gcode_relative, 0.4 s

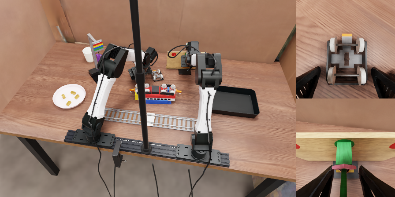R 574 -163 99, 75 11 -65, 14 -99 0, 41. L 479 127 25, 40 29 -87, 59 -81 1, 84. Camera -472 -96 919, 65 11 -75, 17 -99 0

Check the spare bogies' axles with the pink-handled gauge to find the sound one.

T1 G91 G1 X0.2 Y-1.0 Z2.6 A0.0 B0.0 C0.0 S39.9
T2 G91 G1 X-5.4 Y-5.8 Z25.3 A-0.4 B-0.6 C-0.2 S84.5
